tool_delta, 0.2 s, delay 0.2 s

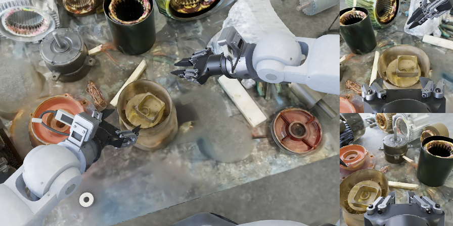R 15 801 428, -69 67 28, 38 0 92, 25. L -111 816 293, 35 72 60, 86 2 -52, 80. Camera 1000, 0 94 35, 100 0 0

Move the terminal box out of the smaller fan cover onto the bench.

R500500500500500500499 L517505515490492507499
